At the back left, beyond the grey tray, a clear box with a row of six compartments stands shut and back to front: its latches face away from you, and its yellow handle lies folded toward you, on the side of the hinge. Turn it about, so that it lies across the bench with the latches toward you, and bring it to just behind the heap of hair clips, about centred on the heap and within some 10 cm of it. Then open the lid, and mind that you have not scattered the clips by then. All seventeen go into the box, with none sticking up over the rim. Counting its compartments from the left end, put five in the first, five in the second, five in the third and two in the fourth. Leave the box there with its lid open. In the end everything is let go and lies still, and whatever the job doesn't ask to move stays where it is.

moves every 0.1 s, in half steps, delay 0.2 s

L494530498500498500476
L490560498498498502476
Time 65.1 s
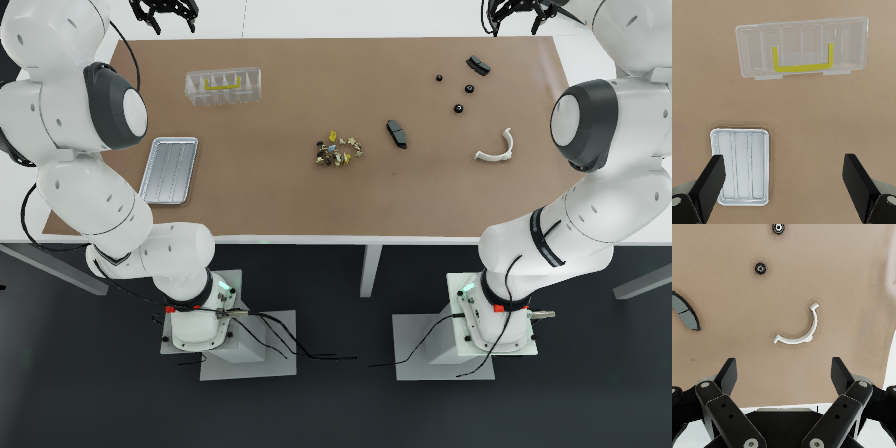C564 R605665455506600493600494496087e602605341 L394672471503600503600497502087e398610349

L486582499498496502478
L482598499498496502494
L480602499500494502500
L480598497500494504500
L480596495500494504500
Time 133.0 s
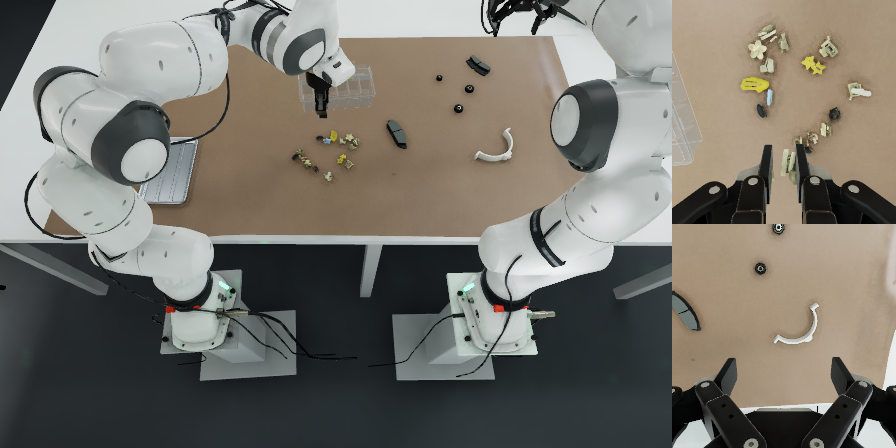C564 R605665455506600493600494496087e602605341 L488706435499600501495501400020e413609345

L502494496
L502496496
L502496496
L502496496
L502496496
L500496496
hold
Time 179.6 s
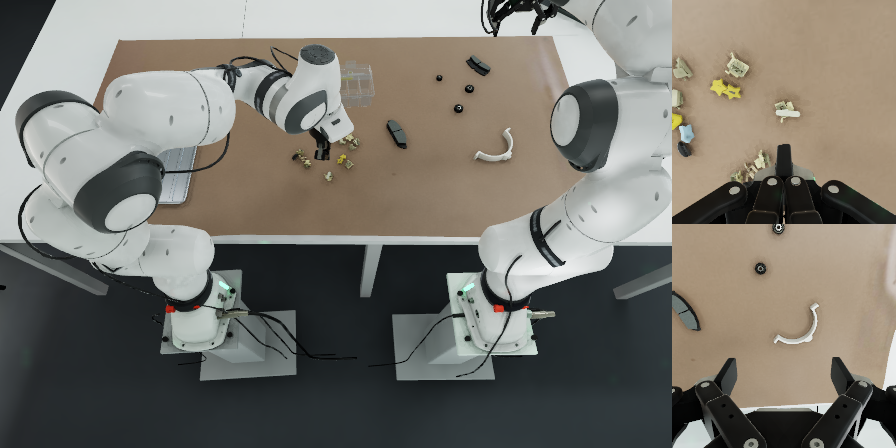C564 R605665455506600493600494496087e602605341 L489721408500600501483501401000e414608328

L495472484498490500500
L495476482
L495476482
L495476482
L495476484
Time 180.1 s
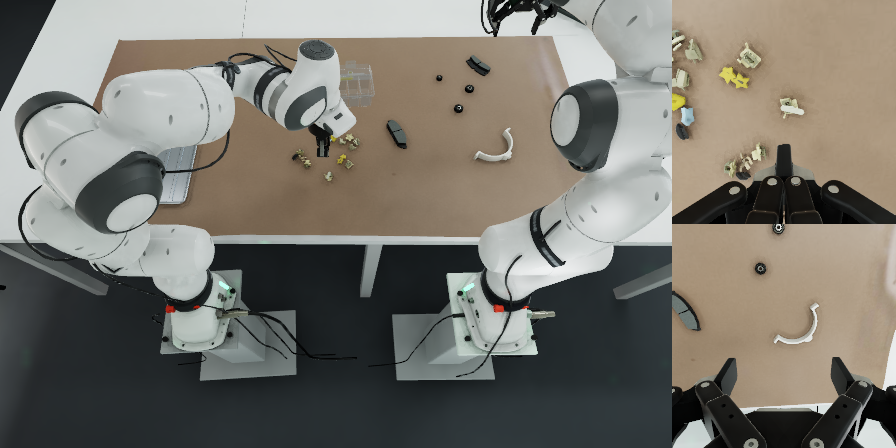C564 R605665455506600493600494496087e602605341 L489720409500600501495501400000e414608327

L495476484
L496476488
L496480488
L496482490
L496484490
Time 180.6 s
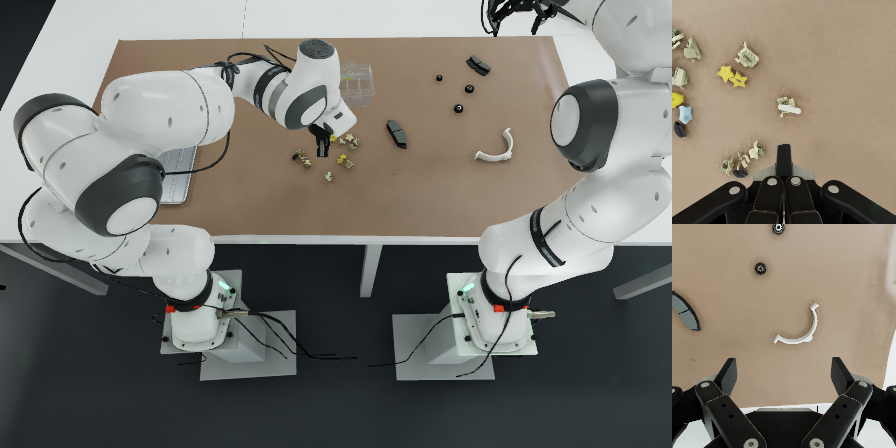C564 R605665455506600493600494496087e602605341 L489719409500600500496500400000e414608326

L496484490
L496484490
L496484490
L496486492
L498490494
L498494498
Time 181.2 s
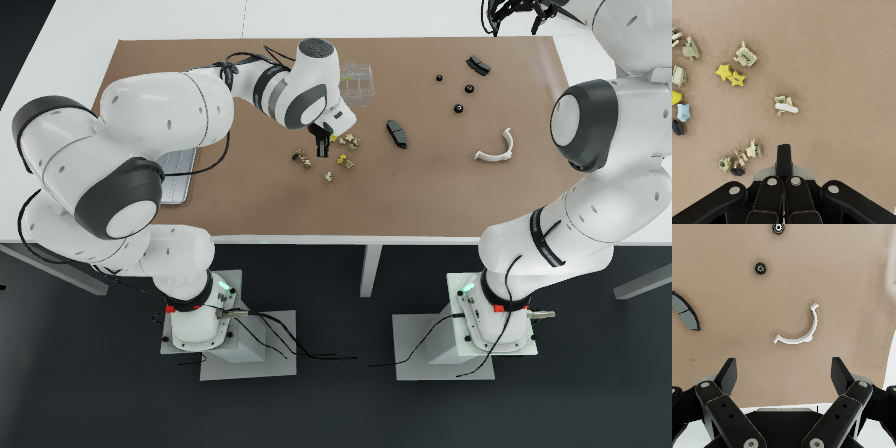C564 R605665455506600493600494496087e602605341 L489718408500600500497499400000e414608325

hold
hold
L498504500
L498504500
hold
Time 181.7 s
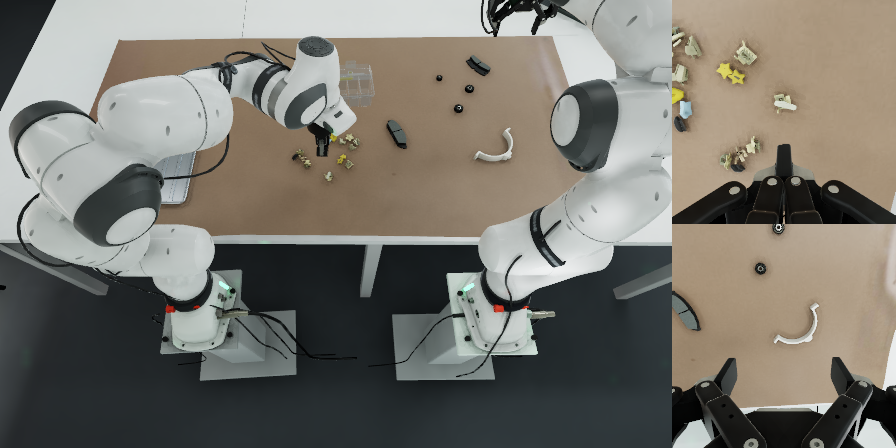C564 R605665455506600493600494496087e602605341 L488716407500600500497500400000e414608323

hold
hold
hold
hold
hold
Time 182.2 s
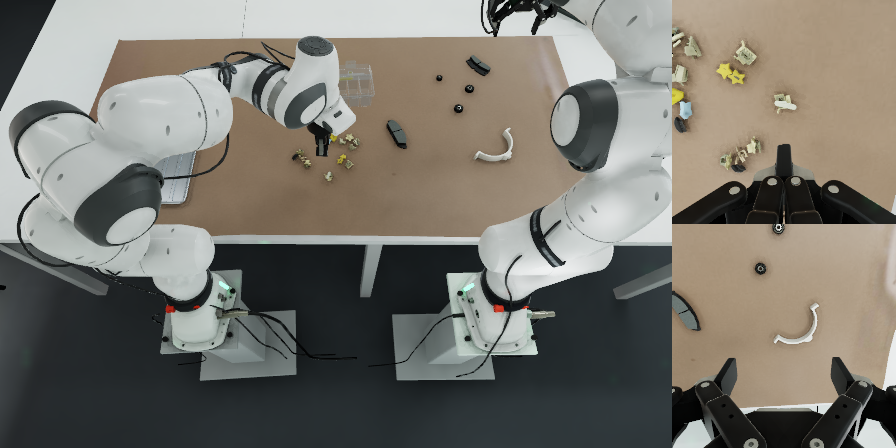C564 R605665455506600493600494496087e602605341 L488716407500600500496500400000e414608323

L490508506500516500540
L483510515500532500540
L475514523500544498540
L471514529500548498532
L471516533502550498519
